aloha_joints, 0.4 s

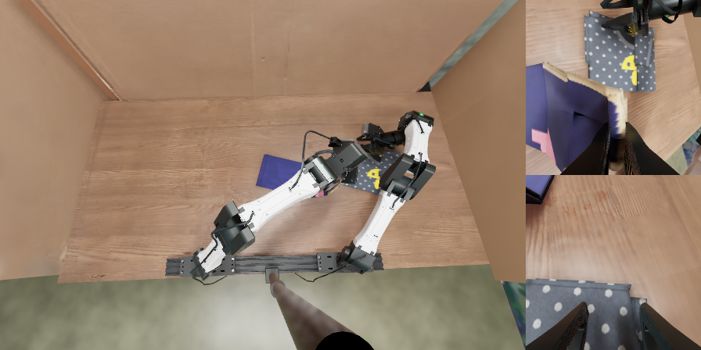R joints -29 153 138 -90 -46 -113, 464 -367 61, 19 68 -71, 97 -23 3, 43. L joints -60 122 119 -47 1 -47, 286 -235 223, 30 -57 -77, -31 -82 49, 12. Camera 29 39 930, 33 0 -94, -2 -100 -1
[-1.047, 2.130, 2.072, -0.828, 0.011, -0.821, 0.13, -0.500, 2.678, 2.410, -1.572, -0.796, -1.970, 0.46]

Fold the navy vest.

[-1.050, 2.171, 2.196, -0.992, -0.080, -0.780, 0.00, -0.500, 2.678, 2.410, -1.572, -0.796, -1.970, 0.46]
